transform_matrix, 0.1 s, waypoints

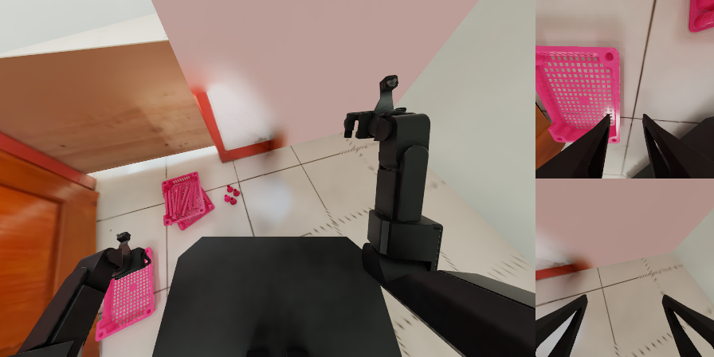R 607 -273 456, 83 -9 -55, -2 -99 14, 99. L 223 502 109, -3 0 -100, 42 -91 -1, 43. Base. Camera 220 25 769, 50 0 -87, 0 -100 0
right matrix: 0.556 -0.017 0.831 0.607 0.104 -0.991 -0.090 -0.273 0.825 0.136 -0.549 0.456; gripper: 0.099
left matrix: 0.907 0.420 -0.026 0.223 0.420 -0.907 0.002 0.502 -0.023 -0.013 -1.000 0.109; gripper: 0.043
base: 0.000 0.000 0.000

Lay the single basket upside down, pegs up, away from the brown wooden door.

right matrix: 0.556 -0.018 0.831 0.607 0.104 -0.990 -0.091 -0.274 0.825 0.137 -0.548 0.456
left matrix: 0.907 0.420 -0.026 0.203 0.420 -0.907 0.002 0.507 -0.023 -0.013 -1.000 0.108
base: 0.000 0.000 0.001
